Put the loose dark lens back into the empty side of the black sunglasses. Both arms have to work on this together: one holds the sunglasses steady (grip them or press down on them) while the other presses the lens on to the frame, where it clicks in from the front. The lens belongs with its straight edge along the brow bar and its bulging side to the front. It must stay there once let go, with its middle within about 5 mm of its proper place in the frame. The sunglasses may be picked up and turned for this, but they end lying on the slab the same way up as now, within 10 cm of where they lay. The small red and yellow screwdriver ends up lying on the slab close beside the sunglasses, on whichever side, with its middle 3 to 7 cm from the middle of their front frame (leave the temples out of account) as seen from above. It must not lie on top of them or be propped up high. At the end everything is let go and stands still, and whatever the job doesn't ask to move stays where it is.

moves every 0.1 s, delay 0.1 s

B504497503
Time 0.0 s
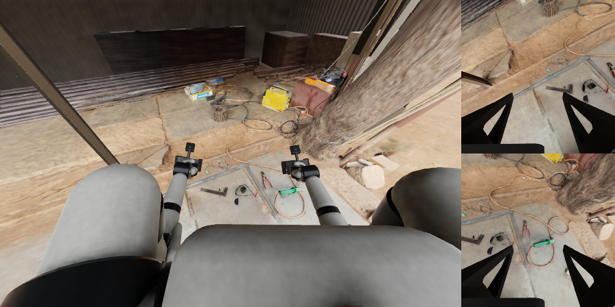C546 R586659383513566574598481500089e574605267 L443657385485566574597523500090e454605268

L500502499 B508494509
R502501499 L500502498 B511491513
L501502499 B514489514
B515488515
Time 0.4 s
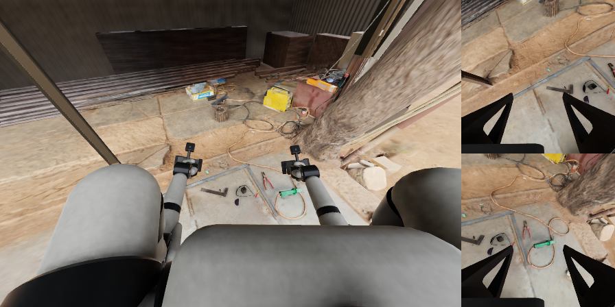C546 R589657384513566574598481500089e577603267 L446655387485566574597523500090e457603269

B515488514
L500502498 B515488514
L500502498 B515487515
B515487515
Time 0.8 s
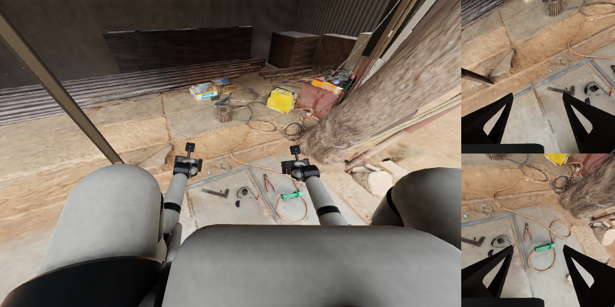C546 R588659382513566574598481500089e576605265 L445657384485566574597523500090e456604267

B515487515
B515488515
B515488515
B515488515
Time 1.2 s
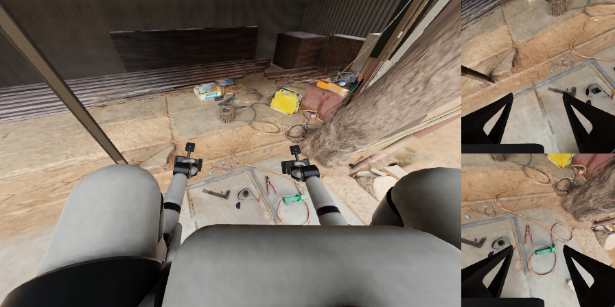C546 R584657383513566574598481500089e573603266 L441655385485566574597522500090e453602267

B515488515
B515488515
B515488515
B515488515
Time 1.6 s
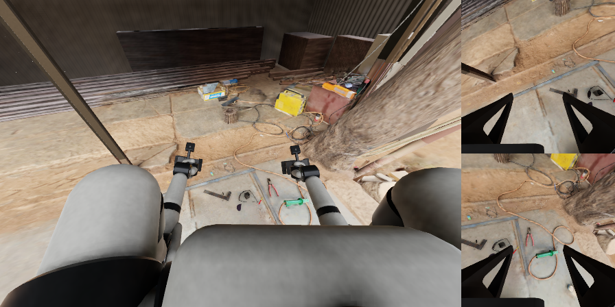C545 R585657383512566574598481501089e575604266 L442655384484566574597522501090e455603266

B515487515
B515487515
B515487515
B515488515
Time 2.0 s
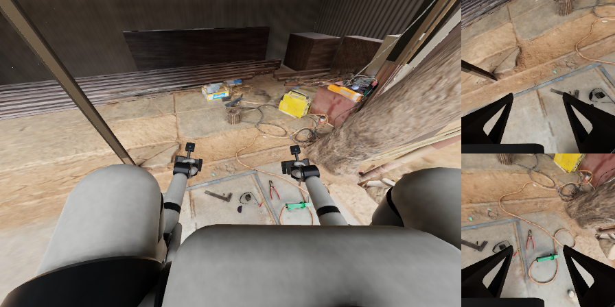C546 R585660385513566574598481500089e574606268 L442658386484566574597522501090e454605269

B515488515
B515488515
B515488514
B515487514
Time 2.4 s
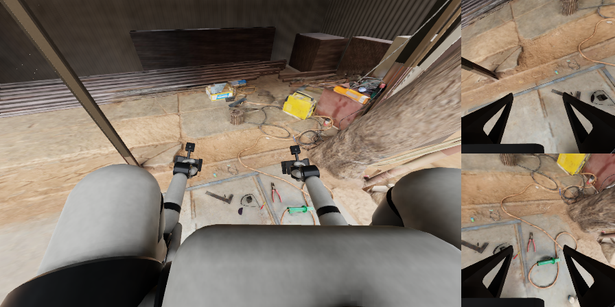C546 R584658383513566574598481500089e572604266 L441656386485566574597522500090e452603268

B515487515
B515487515
B515488515
B515488515
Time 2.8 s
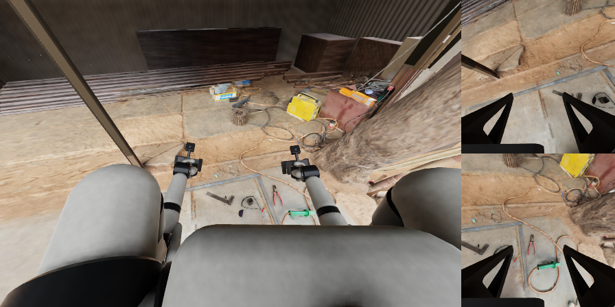C546 R584659383512566574598481501089e573605266 L441657385484566574597522501090e453604267

B515488515
B515488515
B515488515
B515487515
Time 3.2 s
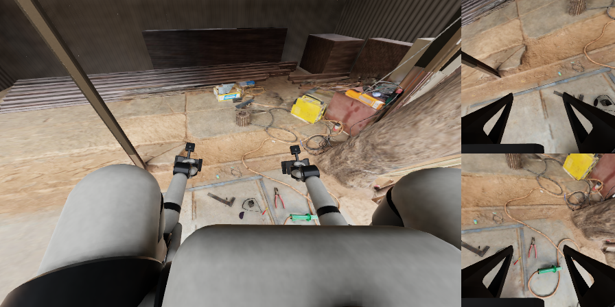C545 R584658386512566574598481501089e573604269 L441656387484566574597522501090e453604269

B515487515
B515487515
B515488514
B515488514
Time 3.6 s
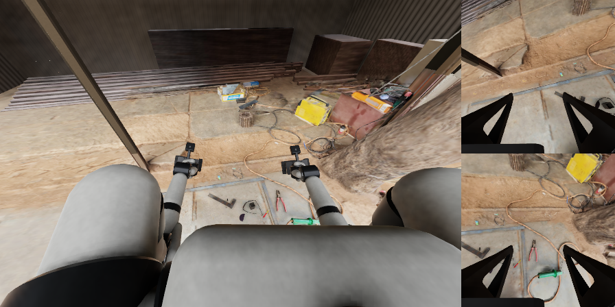C546 R587660385512566574598481501089e576606268 L444657386484566574597522501090e456605268

B515488515
B515488515
B515487515
B515487515
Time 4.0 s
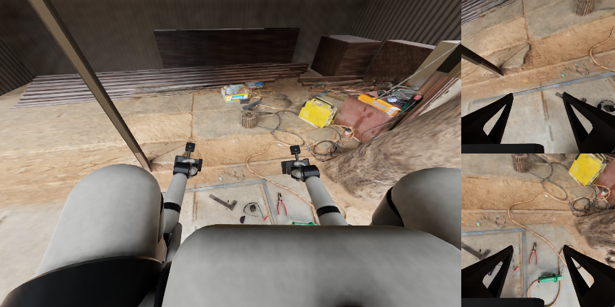C546 R584659384512566574598481501089e573605266 L441657385484566574597522501090e453604267

B515487515
B515488515
B515488515
B515488515
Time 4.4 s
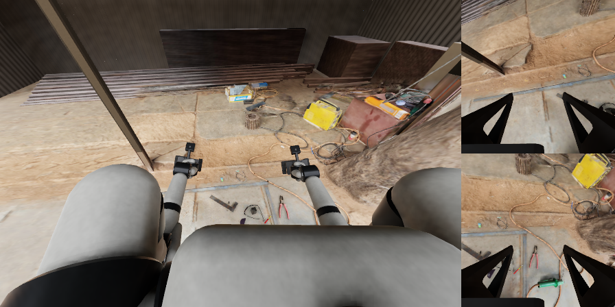C546 R584657385513566574598481499089e571603268 L441655388485566574597522500090e452602270

B515488515
B515487515
B515487515
B514487515
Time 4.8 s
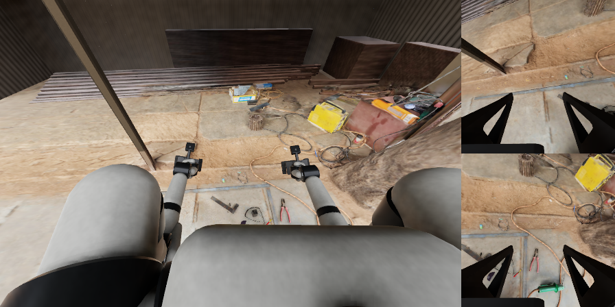C545 R586657386512566574598481501089e575603269 L443655387484566574597522501090e455602269

B514487515
B514488515
B515488515
B515488514
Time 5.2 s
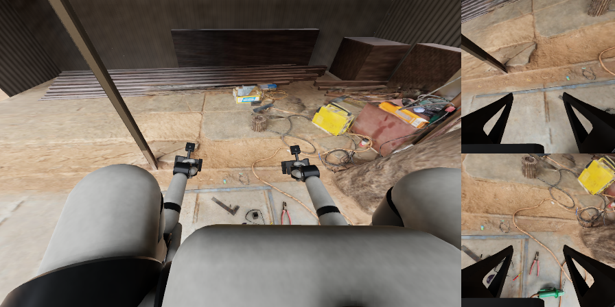C546 R585663386512566574598481501089e574609268 L442661387484566574597522501090e454608269

B515488514
B511490510
B507493506
hold
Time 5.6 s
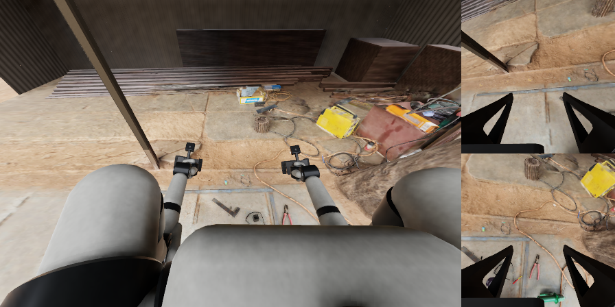C546 R586658383513566574598481500089e575604266 L443655386485566574597522500090e455603268

hold
hold
hold
R494509495500499500500 L501511502
R488517491499498500500 L503522503
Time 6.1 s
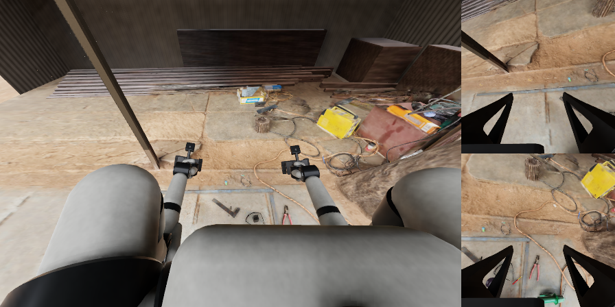C546 R587657383512566574598481501089e576603266 L444656385484566574597523501090e457602268

R481527485496492499500 L504532502498501499500
R480531482495488498500 L507531505499502498500
R486522487496489498500 L506520507
R491520488495488498500 L506517506499502498500
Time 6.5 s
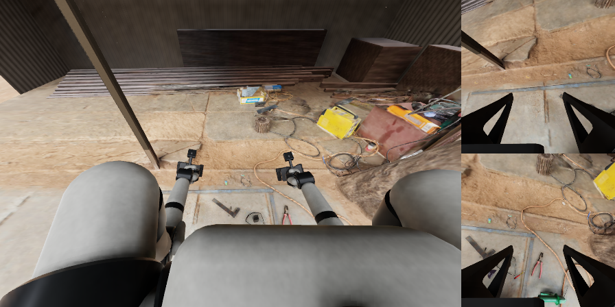C546 R579668377504570571597480514089e578603264 L445669384485568572598522499090e459600272

R488519490494484498500 L505518507499502498500
R488519490493482498500 L504520507499502498500
R490516492494482497500 L504519506
R490514493495482497500 L505518506499502498500
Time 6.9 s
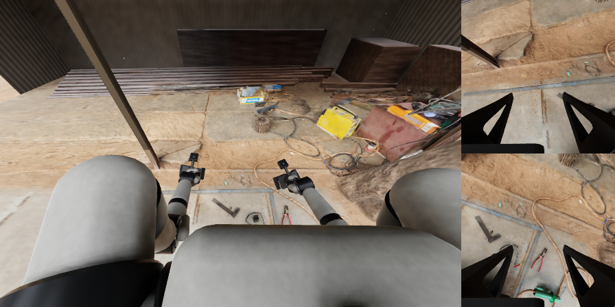C546 R573677372489577563591482538089e582601264 L446678386488570571598520497090e462596280

R489516492494482498500 L506518507499502497500
R490517492494482497500 L507516508500502497491
R490516493494482497500 L517515511500503497491
R489518494495482498500 L516520511500504497490
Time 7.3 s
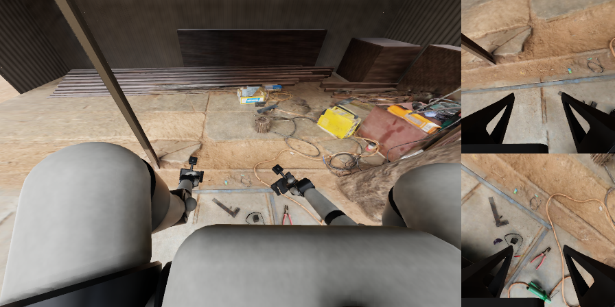C546 R567683367476583550577485562089e587599267 L447684387491571570598517495080e465592290

R490522492494482498500 L507526504499502498495
R490524491494482497500 L503529501498502498492
R489522493494482497500 L502529501498502498495
R489521493494482498500 L503527503498502498491
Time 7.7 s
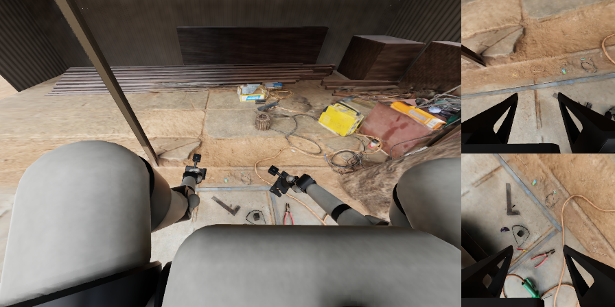C546 R563684357468588535560490579089e591596264 L451685385498572569599513490069e466592287

R490521494495482498500 L503527503498502498494
R492523493494482497495 L503527503498502498491e496529501
R491525491494482497495 L503528502498502499495
R489524492495482498495 L502528503499502499492
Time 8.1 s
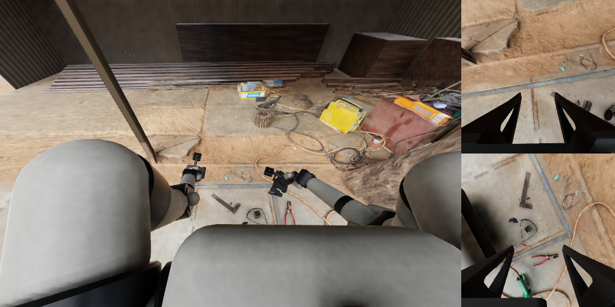C546 R554682361464591518538497593084e590591277 L449685393500574567599511488057e463592296

R489523492495482498500 L503527503499502498495
R490524492498482496500 L503526504499501498491e494528502
R490524493501482494500 L504527503498502498494e493529501
R489525491502481494495 L504528503498502498491e493529501
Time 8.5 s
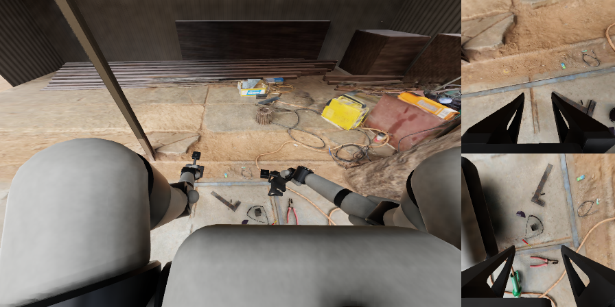C546 R551680354466594505513500599082e592587278 L449684390502576565599509486045e464590293

R489523492502481495495 L504526504499502498495e493528502
R489523494502481495495 L505526505499502498492e493528502
R489523494503481494500 L504527504499502498495e493528503
R488523493503481495500 L504528503498502498493e493528503
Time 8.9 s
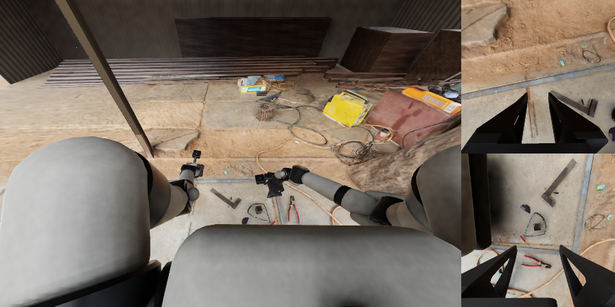C546 R548678351473596499487497599074e594583280 L452682393506576564598507484034e466589296

R487523492502481495500 L505528503498502498500e494527503
R490524492502481494495 L506528503498502498500e494528503
R489524493502481494495 L505528503498502498500e495528503
R488524493502481495495 L505528503498502498500e496528503
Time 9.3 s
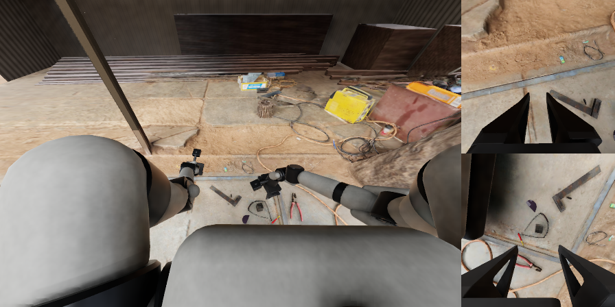C545 R542678347482598495461498592069e592582283 L450682394508578562598504482030e464589296

R488524493502482495500 L505528503498502498500e496529502
R486524493502481495500 L505528504e497529502
R484523493502480496500 L504528504499501498500e498529502
R484523494502481496495 L505528504e497529502
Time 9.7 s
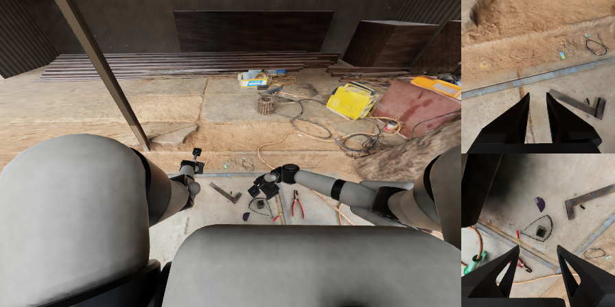C545 R539677344491599493438500579067e592579286 L452681394510579561598502481030e466588298

R486524494503481495495 L504527504
R485525493503481495500 L504528505
R484526492502481495500 L505529504
R482529492502482496500 L505531502
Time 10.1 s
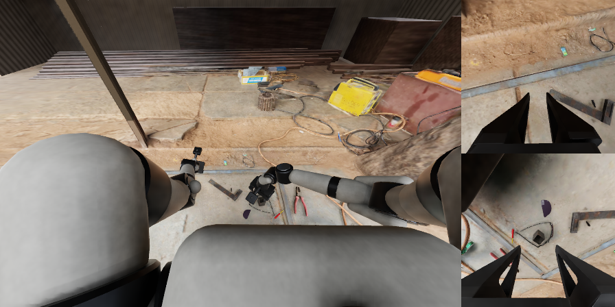C546 R541673338501600495420504560061e597575287 L458678392510579560598501482030e473584296

R487520496501490498500 L504522504
R488523494500491498500 L504524503
R492515497501493498500 L502516504
R493514496501494498500 L502515504
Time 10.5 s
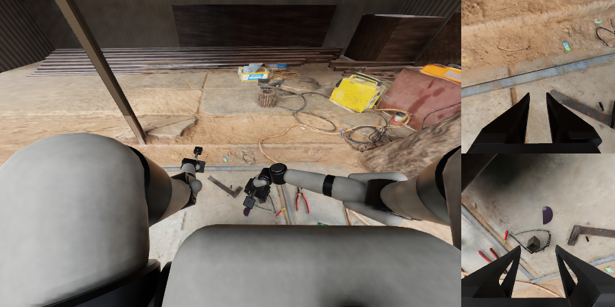C546 R530675335505600496414506550061e587577287 L453680393511579560598501480030e465587296

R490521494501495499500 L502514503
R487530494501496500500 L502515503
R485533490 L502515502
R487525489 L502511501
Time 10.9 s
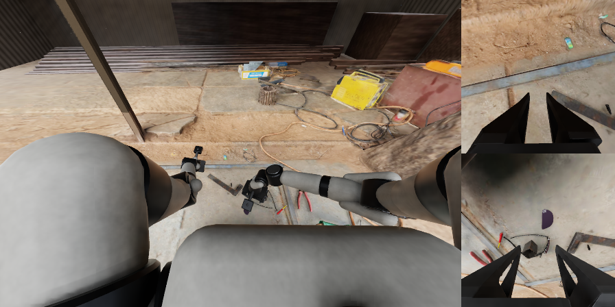C545 R528676334506600497412507548061e585577286 L455678395513579560598501478030e466584298

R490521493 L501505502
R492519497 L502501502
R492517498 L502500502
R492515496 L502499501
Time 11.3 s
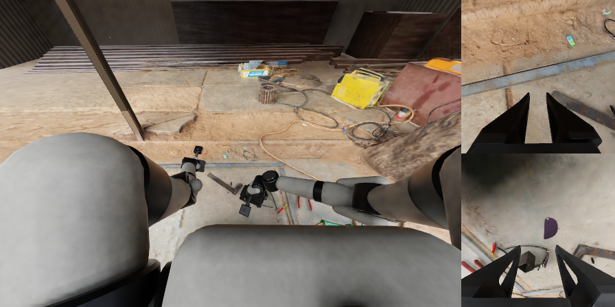C546 R526680332507600496411508546061e582578288 L454675395512579560598501480030e467583298

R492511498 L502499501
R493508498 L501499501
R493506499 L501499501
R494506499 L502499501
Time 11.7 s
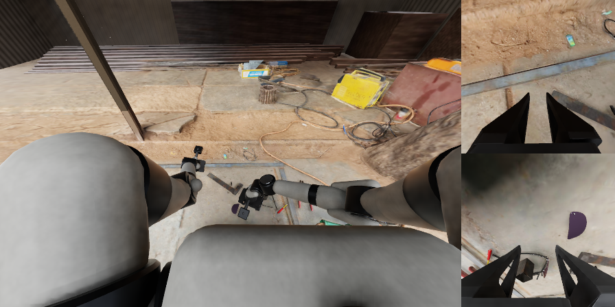C546 R525684331507600496411508546061e580581287 L454675395512579560598501480030e467583298

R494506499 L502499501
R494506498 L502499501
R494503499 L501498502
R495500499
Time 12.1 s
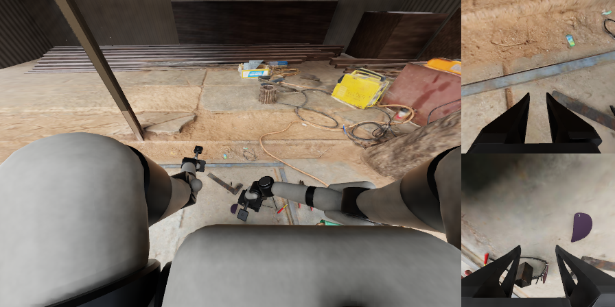C546 R525686331507600496411508546061e578582287 L454675395512579560598501480030e467583298

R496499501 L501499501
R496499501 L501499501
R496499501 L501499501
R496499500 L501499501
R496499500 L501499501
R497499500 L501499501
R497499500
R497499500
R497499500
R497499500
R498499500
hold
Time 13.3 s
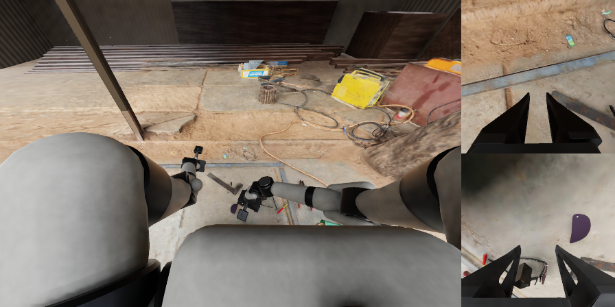C546 R524686331506600497411507546061e577582287 L454675395512579560598501479030e467584297

hold
R492498501500499500500 L497504497502498501500
R486497502500498499500 L493508494503496503500
R474496504500495499500 L491508491504494505500
R470497504500493499500 L492512485503494504500
R478497503500495500500 L497513485501496502500
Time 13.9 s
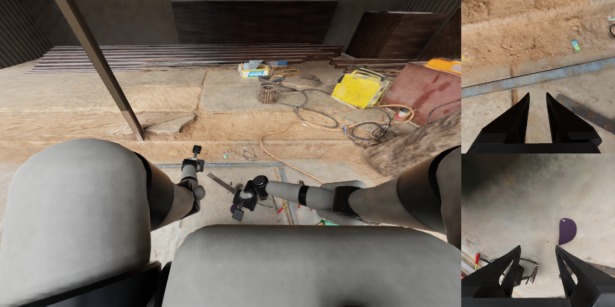C546 R515685332506600497409507540061e572583289 L450674395504575567599507486030e470589292

R481498504500497500500 L498506488500497502500
R485500504500497498500 L496495494502496503500
R487502503500497498500 L496493495502496503500
R486499501500497500500 L500499493
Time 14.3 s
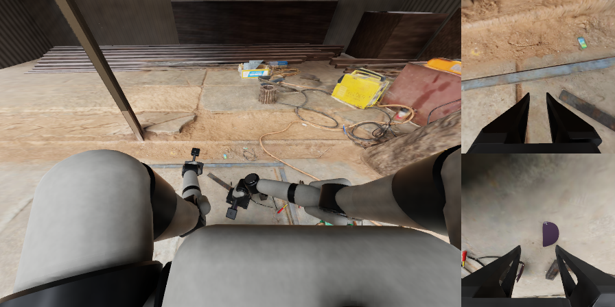C546 R508685334506600498407507535061e566583291 L449673393499573568599510491030e473595286

R491500501 L501504488
R497502501 L500502487
R498502500499499499500 L502501488
R495501500 L503503488
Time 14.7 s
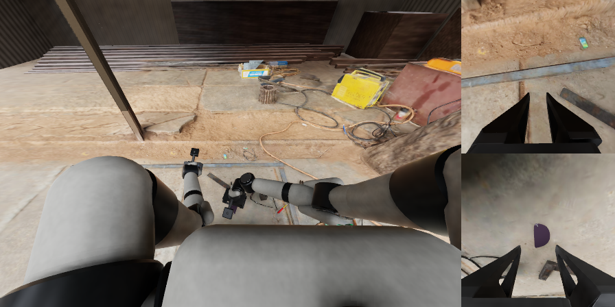C546 R505686334507600498406507534061e562584292 L448672390497573568599511492030e475599281

R495501501 L503503489
R496501501 L502501489
R497502500 L503501491
L503503494
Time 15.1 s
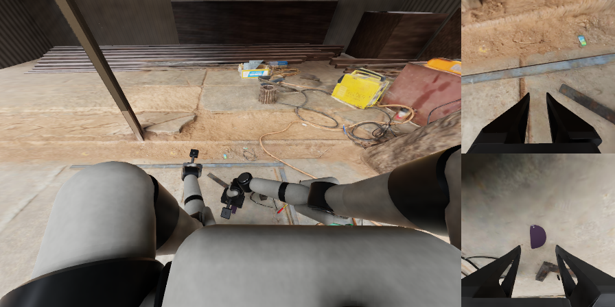C546 R503686335507600498406507533061e560584292 L448671387497573568599511492030e476601278

L503504495
L503503497
L503503497
L503503497
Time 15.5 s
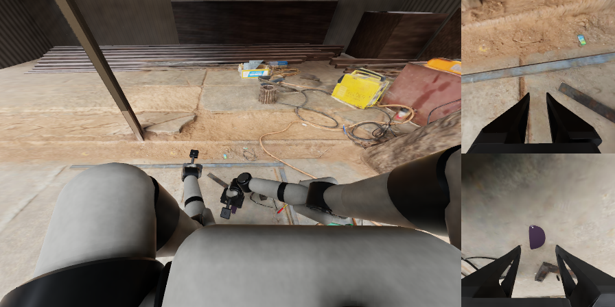C546 R503686335507600498406507533061e559584292 L448672386498573568599511492030e476602277

L503503497
L503503497
L503503497
L502503497
L501502498
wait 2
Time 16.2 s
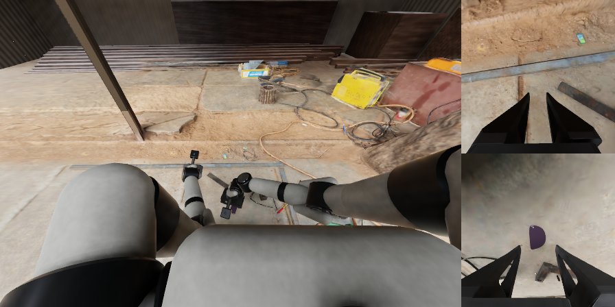C546 R503686335507600498406507533061e559584292 L449672386498574568599511491030e477602277

R501502499
R502505499
R501504499
R500504499
R499505500
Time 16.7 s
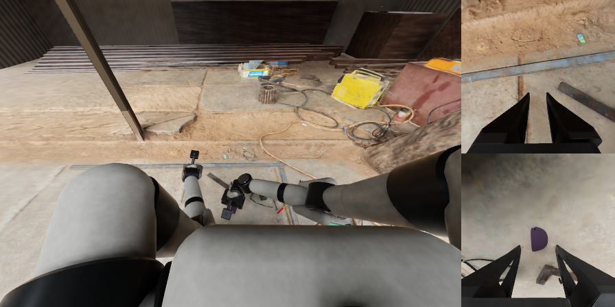C546 R504688335507600498406507533061e558584292 L449672386498574567599511491030e477602277

R500504500
R500504499
R499505500
R499504500
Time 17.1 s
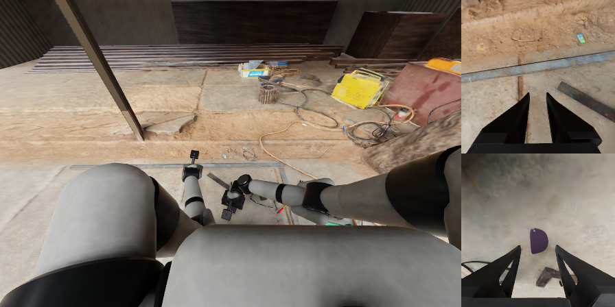C546 R504690335507600498406507533061e557585292 L449672386498574567599511491030e477602277

R499503499
R498503500
R499504500
R499504499
